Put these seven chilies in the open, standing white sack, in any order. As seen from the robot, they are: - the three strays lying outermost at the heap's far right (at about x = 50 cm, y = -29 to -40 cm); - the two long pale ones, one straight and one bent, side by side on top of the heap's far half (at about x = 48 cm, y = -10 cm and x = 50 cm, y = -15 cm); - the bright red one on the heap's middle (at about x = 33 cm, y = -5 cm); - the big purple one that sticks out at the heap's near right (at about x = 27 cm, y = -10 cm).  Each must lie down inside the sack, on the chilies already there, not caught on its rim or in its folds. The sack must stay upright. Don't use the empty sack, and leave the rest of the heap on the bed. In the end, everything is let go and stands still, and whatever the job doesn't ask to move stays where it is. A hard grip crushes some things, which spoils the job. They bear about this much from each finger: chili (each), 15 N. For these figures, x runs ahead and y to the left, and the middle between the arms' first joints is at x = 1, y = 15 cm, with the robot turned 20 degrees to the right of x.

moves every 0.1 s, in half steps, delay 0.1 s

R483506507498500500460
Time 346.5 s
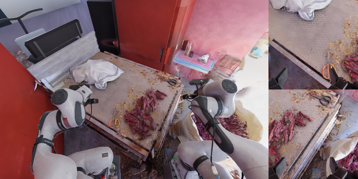C551 R601678371496589546600501505089e597626223 L419676362497587549600500507090e448627213

R463514517496502500460
R425528536492504501460
R401536548488506501460
R386542555482508499462
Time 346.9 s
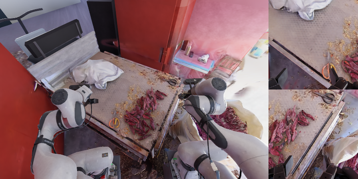C551 R587684377497591541600502503056e596619232 L419676362497587549600500507090e448627213

R386542555480510500472
R390546555478512502483
R390550553476512502493
R394556552476512500500
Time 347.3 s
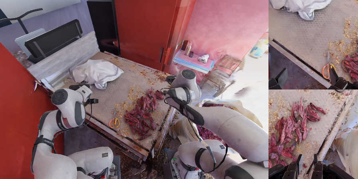C551 R564695387499597525600502495028e592605257 L419676362497587549600500507090e448627213

R394560550476510500500
R401568546478510500500
R407574545478510500500
R413584545482510499500
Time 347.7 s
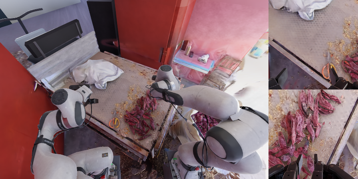C551 R542710396500600509599501487028e585601287 L419676362497587549600500507090e448627213

R419592542484508501500
R436596533492504501500
R448596528496502498500
R467586519
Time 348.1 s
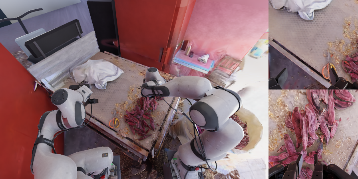C551 R527733403501600500599499484028e580607313 L419676362497587549600500507090e448627213

R475578514
R489560511
R494550506
R496532504
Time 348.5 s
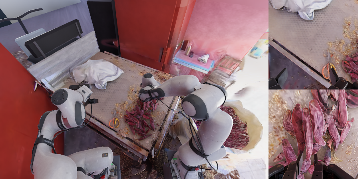C551 R525744404501600500599499483028e578611321 L419676362497587549600500507090e448627213

R498522504
R500508502
hold
hold
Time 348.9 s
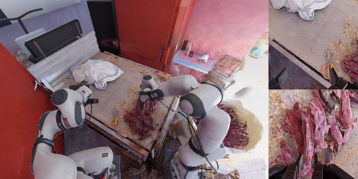C551 R525747405501600500599499483028e577613324 L419676362497587549600500507090e448627213

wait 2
R498524500
R496546498
R496560498
R500552502
